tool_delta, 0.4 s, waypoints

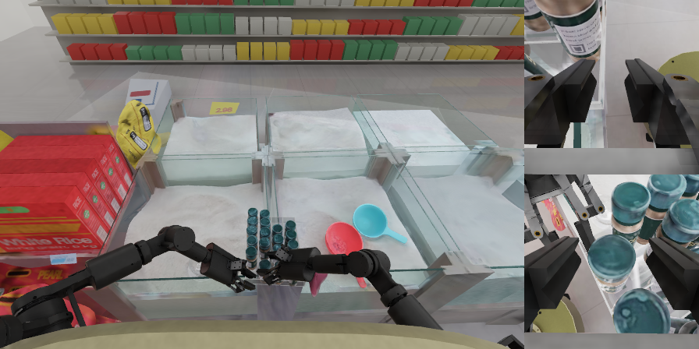R 22 786 380, -61 71 34, 49 1 87, 55. L -28 857 352, 64 77 -3, -3 -1 -100, 25. Base. Camera 901, 1 70 71, 100 -1 0

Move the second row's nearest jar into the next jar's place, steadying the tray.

R500500500500500500483 L499497499501500500483 B500500500
